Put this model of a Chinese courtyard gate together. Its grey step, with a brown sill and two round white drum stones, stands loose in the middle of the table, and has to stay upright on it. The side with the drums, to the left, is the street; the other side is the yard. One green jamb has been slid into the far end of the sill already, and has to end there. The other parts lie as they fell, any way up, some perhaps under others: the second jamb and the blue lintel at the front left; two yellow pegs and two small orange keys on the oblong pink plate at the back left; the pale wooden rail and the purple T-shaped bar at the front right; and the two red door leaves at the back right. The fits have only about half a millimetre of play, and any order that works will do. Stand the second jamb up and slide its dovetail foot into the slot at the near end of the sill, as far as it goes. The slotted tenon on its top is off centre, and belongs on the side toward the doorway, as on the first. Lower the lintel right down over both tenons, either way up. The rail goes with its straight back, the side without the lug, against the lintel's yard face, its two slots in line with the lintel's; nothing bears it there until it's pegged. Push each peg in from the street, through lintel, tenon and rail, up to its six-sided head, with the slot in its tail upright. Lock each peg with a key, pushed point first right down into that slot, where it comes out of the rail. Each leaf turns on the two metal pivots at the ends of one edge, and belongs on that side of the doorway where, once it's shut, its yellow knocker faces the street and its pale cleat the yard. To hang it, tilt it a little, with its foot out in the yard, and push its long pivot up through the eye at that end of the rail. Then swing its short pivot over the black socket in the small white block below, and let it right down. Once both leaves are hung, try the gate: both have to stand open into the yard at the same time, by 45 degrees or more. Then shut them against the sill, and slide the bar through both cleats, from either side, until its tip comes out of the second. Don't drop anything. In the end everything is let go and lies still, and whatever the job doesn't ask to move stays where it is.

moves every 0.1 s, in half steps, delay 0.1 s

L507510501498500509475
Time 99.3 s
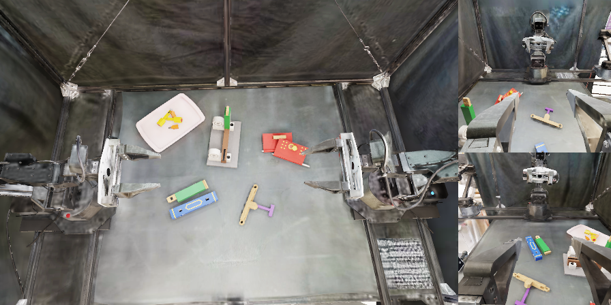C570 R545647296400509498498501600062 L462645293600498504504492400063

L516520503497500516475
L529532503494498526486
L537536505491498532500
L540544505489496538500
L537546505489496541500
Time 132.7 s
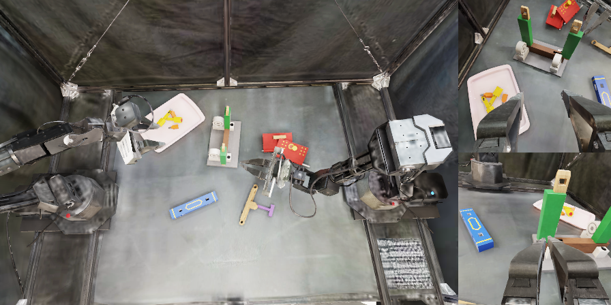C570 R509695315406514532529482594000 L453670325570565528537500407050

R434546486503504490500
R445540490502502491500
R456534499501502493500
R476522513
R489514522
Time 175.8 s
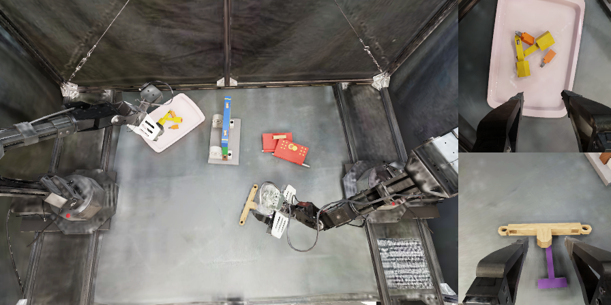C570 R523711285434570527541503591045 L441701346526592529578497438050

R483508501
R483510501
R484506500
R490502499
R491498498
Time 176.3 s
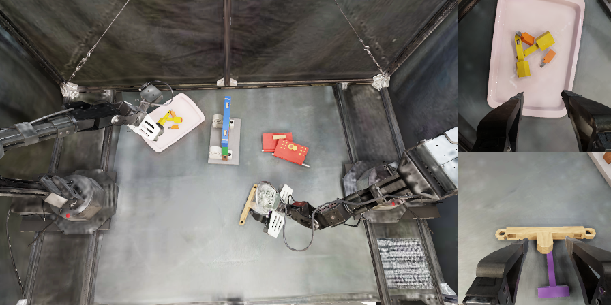C570 R521713286434570527541503591045 L441701346526592529578497438050

R494500498
R494500498
R494500498
R494500498
hold
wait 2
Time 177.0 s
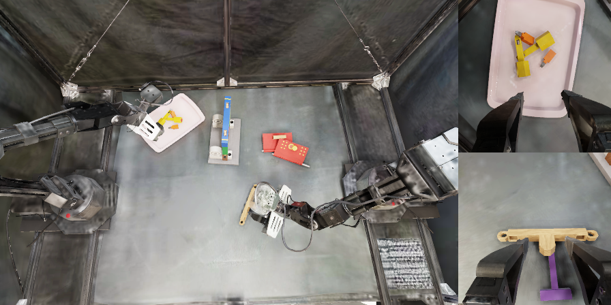C570 R520713286434570527541503591045 L441701346526592529578497438050

hold
R500500500500500500460
R500500500500500500460
R502500501500500500470
R500498500500500500482
R500500500500500500482
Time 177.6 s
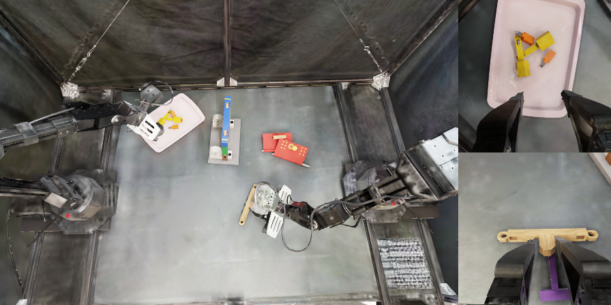C570 R520713286434570527541503591019 L441701346526592529578497438050

R500500500500500500482
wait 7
R502488501
R502476501
R497460510497498497490
R493448515492496494490
R480448536484492494490
R473452548477486496490
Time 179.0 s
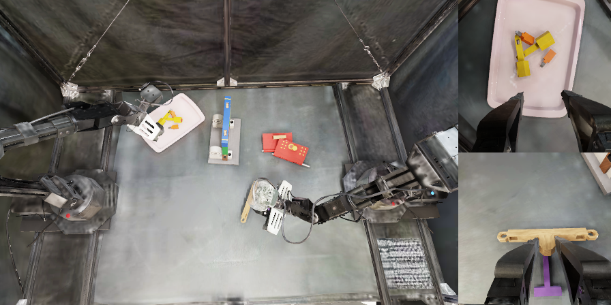C570 R520707289436574523537503593019 L441701346526592528578497438050

R463442563475482508490
R456430567477480517490
R456420573484478528490
R461418577488476532490
R474430577496480533490
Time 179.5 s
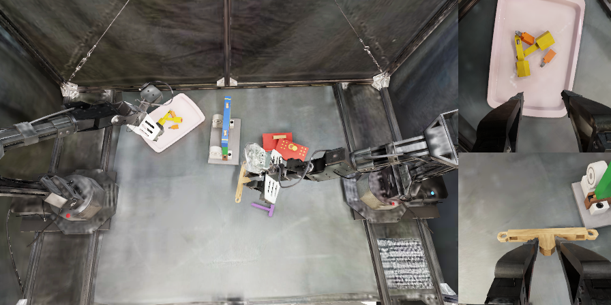C570 R513695305428569503520517596019 L441701346526592528578497438050

R484444578498486533490
R490458565498490530490
R499464562501494530490
R505468565505496528490
R509468570505498528490
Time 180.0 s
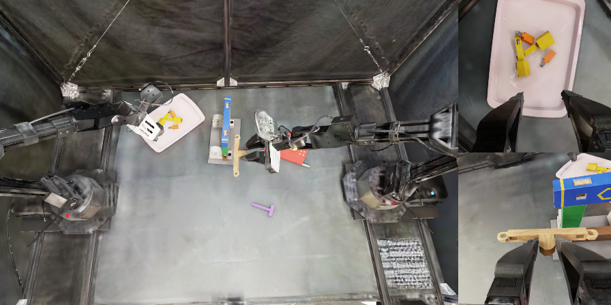C570 R511685322414551498507516598019 L441701346526592528578497438050

R510468572508500528490
R512472566511502525490
R512476554509504523490
R510484537506504518490
R501488530504502514490
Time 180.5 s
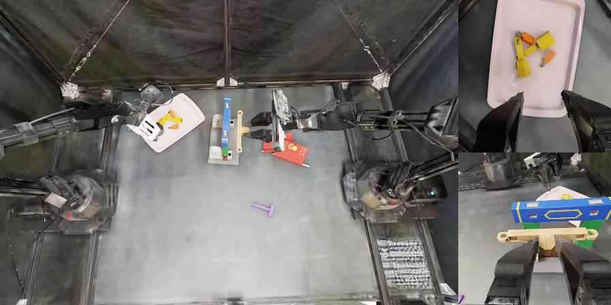C570 R514678337406535503507508599019 L441701346526592528578497438050

R495492525504502511490
R489490522504502511490
R486486522504504511490
R490486515502502510490
R488492508
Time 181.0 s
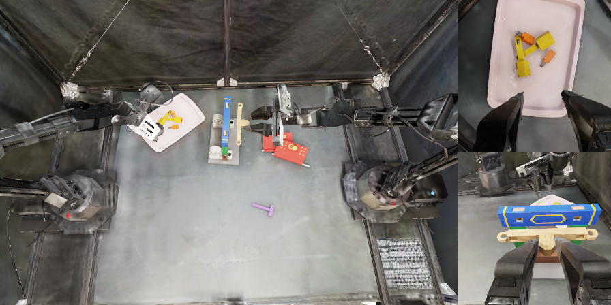C570 R513678341405530506508505600019 L441701346526592528578497438050

R483494504
R477494502
R477496499
R478496495
R484494491
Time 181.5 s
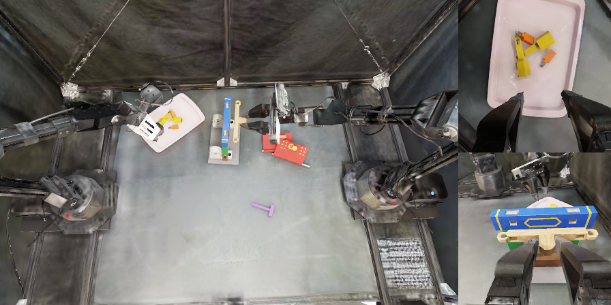C570 R511679343405529507509505600019 L441701346526592528578497438050

R488492492
R491492495
R492492494
R492490494
R492490494
R492492494
R495496496
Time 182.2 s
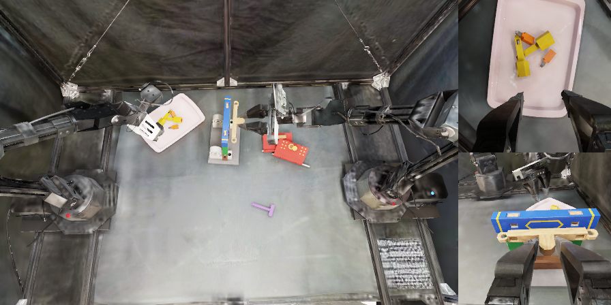C570 R510678342404528507508505600019 L441701346526592528578497438050

R497498497
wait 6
R499500502
R496498502
R492498501498502499490
R489498501
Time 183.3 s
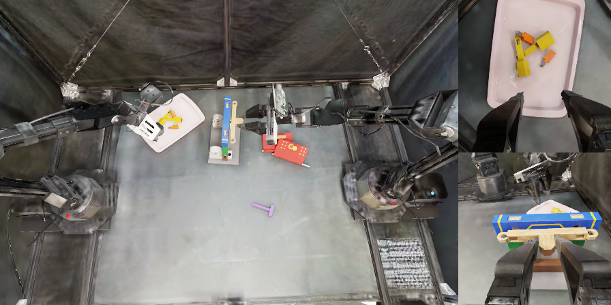C570 R508677342404528507508505600019 L441701346526592528578497438050

R490500499
R492500501
R496500502
hold
hold
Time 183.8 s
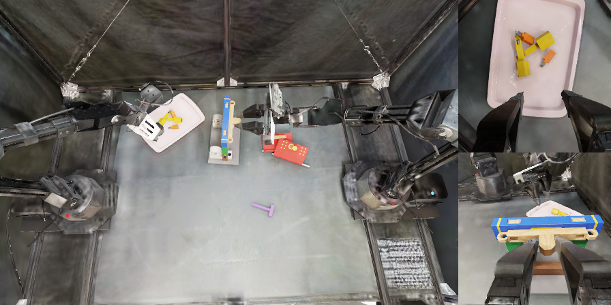C570 R507677342404528507508504600019 L441701346526592528578497438050

hold
hold
hold
L498508509507496495500
L496516517512492489500
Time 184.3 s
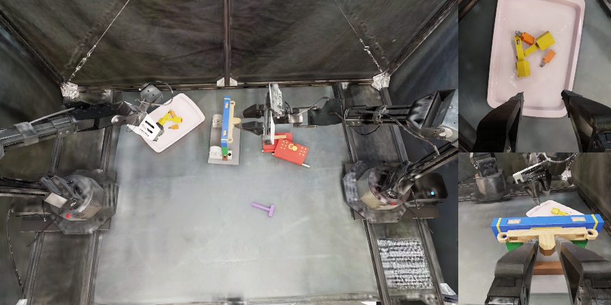C570 R507677342404528507509505599019 L442701347528591531579497439050

L490526521518490481500
L485532524522488477500
L481528523525486474500
L476526516526486472500
L475518508526488472500
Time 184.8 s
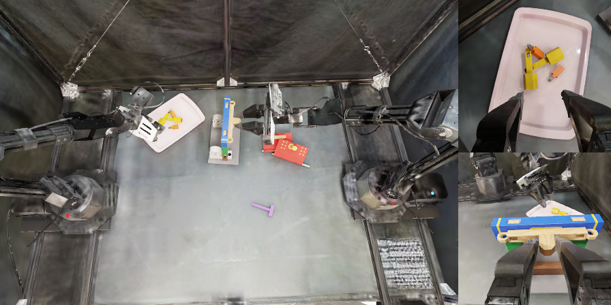C570 R507677342404529507509505599019 L441705351540578548582492444050

L472512502525488471500
L470504493523488470500
L466498487523488470500
L470496483518492476500
L476494482514494480500
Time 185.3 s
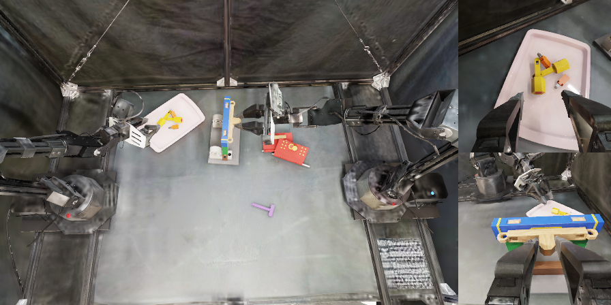C570 R507677342404528507509505599019 L437704351552555565583482448050

L480502486505496491500
L486508488
L487512491
L489510491
L490510494
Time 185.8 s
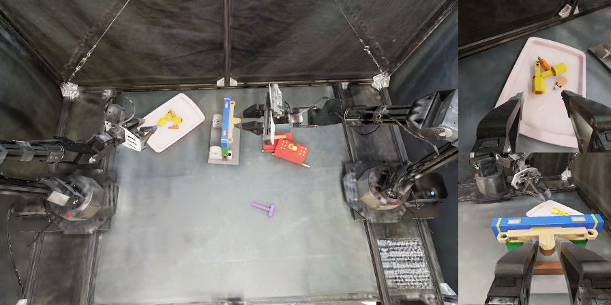C570 R507677342404528507509505599019 L436703350554551567583480448050

L491510492
L491508495
L494506498
L497504500
hold
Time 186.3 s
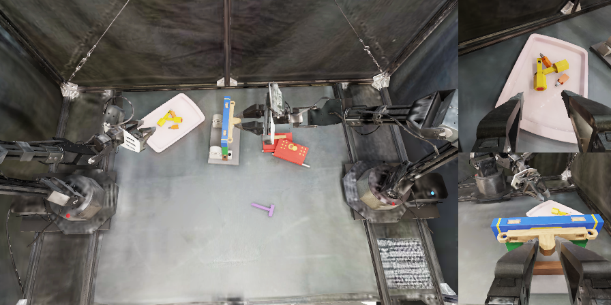C570 R507677342404528507509505599019 L435704349554552567583480449050

hold
hold
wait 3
L506510505501500498500
L514520512503502500500
L520526520
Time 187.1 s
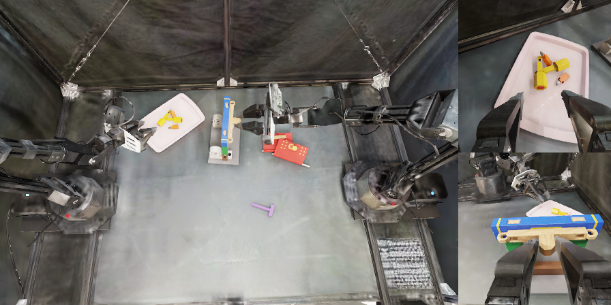C570 R507677342404528507509505599019 L435707349553552567584480449050

L525526526506502500500
L528520526507504498500
L521512518507502498500
L521508515506504500500
L520506514
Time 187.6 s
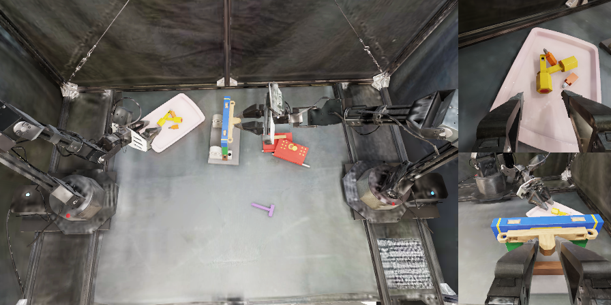C570 R507677342404528507509505599019 L438712354553551567584481448050

L521504515
L520504514
L518502513
L518500513
L518500513
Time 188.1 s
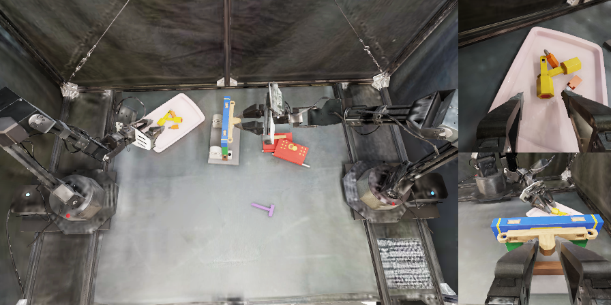C570 R507677342404528507509505599019 L439714356553551567583481448050

L517498511
L513498506
L512498502
L508498499
L508496499
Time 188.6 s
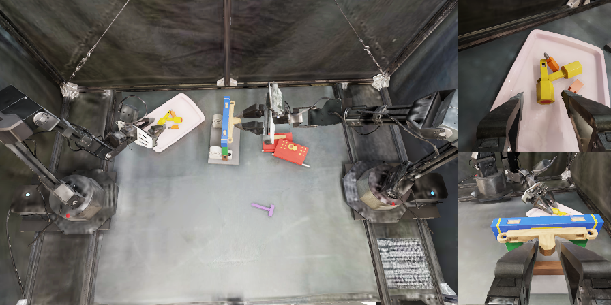C570 R507677342404528507509505599019 L440715357554550568583481448050

L508498499
L507496501
L506498500
L504498501
L504498501
hold
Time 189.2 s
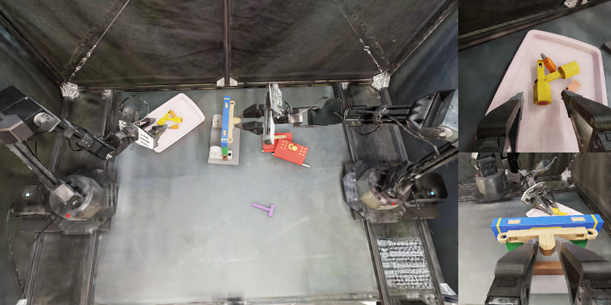C570 R507677342404528507509505599019 L441714357555550567583481447050

hold
hold
L499498502501498498460
L499498502501498498460
L500500500500500500464
L498502499500500500478
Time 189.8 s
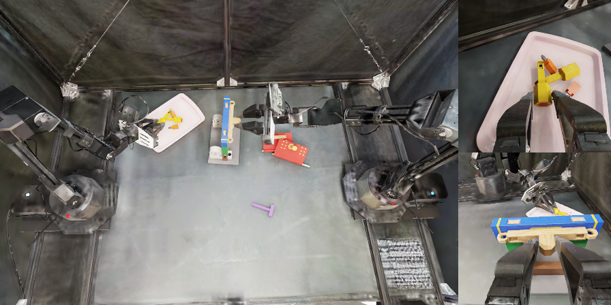C570 R507677342404528507509505599019 L441714357554549568583481447024

L498502499500500500478
L498500499500500500478
hold
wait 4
L498490499
L500478500
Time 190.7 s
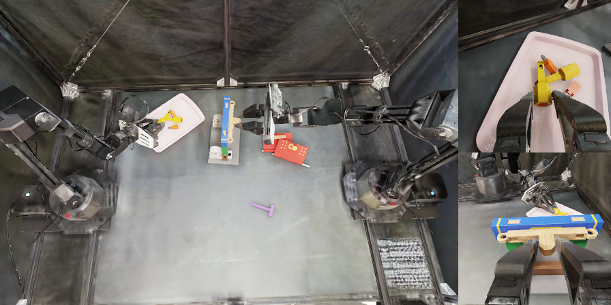C570 R507677342404528507509505599019 L441714357554550568583481447024

L511456499501504498490
L521438500502508494490
L545428496505518488490
L566426493509526484490
L579428491511534483490
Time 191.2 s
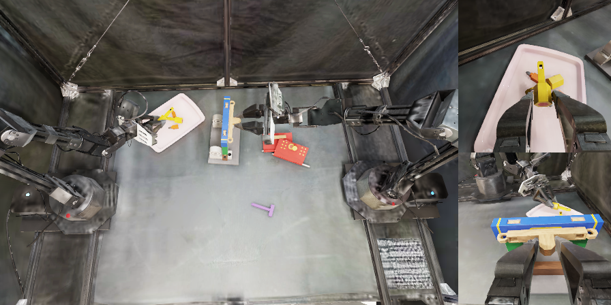C570 R507677342404528507509505599019 L447703356563546563577479439024

L584430485511538483490
L583430476513542485490
L581430472512542486490
L575434467512544489490
L569436462512544492490
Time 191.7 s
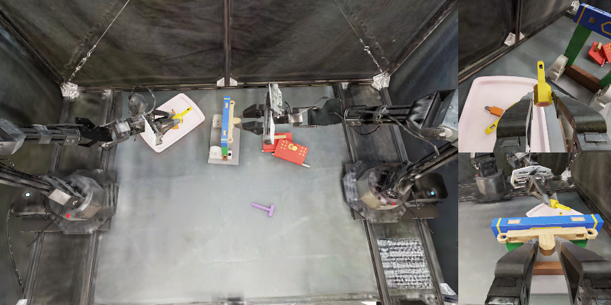C570 R507677342404528507509505599019 L462692350583537542552477418024

L561438460512544495490
L556440456513544498490
L545446457514542502490
L540450456516542503490
L529458459516540509490
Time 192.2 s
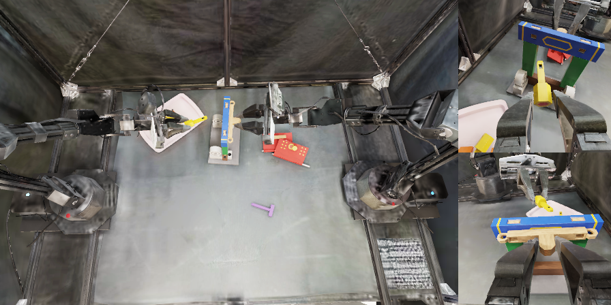C570 R507677342404528507509505599019 L471683340592536516523483404024

L521462463517538511490
L514470480512524508490
L510474485513522509490
L507476485515524513490
L516478487515522513490
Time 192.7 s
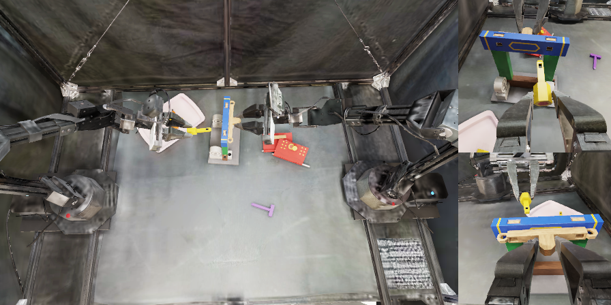C570 R507677342404528507509505599019 L473680333589546498502492400024

L522484493513516509490
L524486499509510505490
L525488505504504501490
L523492509
L525494508
